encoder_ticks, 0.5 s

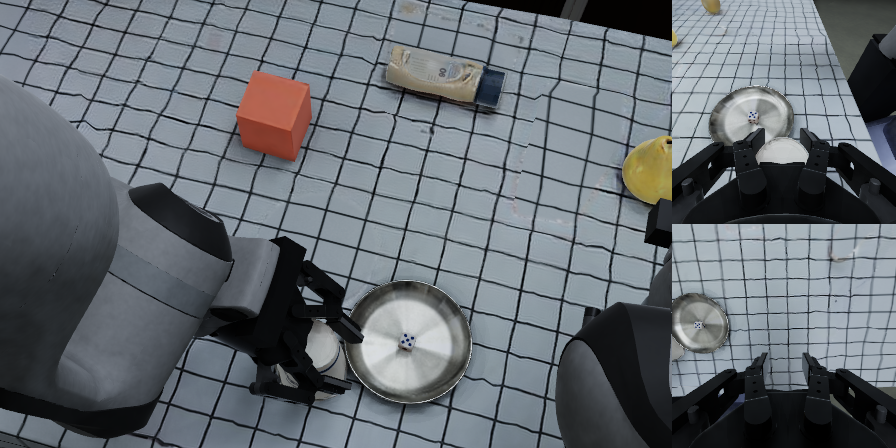R joints 18 -23 -15 -161 -9 138 -32, 358 -222 171, 0 0 -100, -2 -100 0, 40. L joints -35 9 18 -155 -92 132 112, 336 28 59, 0 -74 -67, -100 0 0, 44. Camera 124 -24 844, 41 11 -91, 27 -96 0
2257,1783,1872,220,1941,3614,1682,40,1654,2147,2256,282,1004,3551,3326,44

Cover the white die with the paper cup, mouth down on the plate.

2257,1783,1873,221,1941,3614,1682,40,1656,2054,2248,264,1079,3575,3227,44
